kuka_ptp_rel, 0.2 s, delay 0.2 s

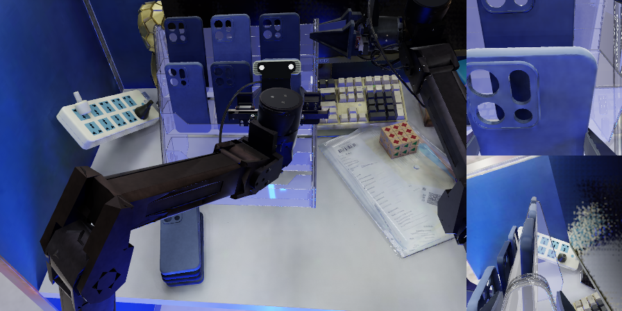R joints 10 167 179 3 -76 31, 578 -32 301, 6 100 5, 95 -5 -30, 41. L joints -39 110 79 18 -36 -7, 497 36 233, 98 -3 -20, -3 -100 -1, 71. Camera -121 2 766, 65 15 -74, 9 -99 -12

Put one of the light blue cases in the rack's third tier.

R: GRIP(25.6)
L: PTP_REL {A1 0.12, A2 0.07, A3 -0.02, A4 -0.01, A5 0.13, A6 -0.02}
L: GRIP(85.8)
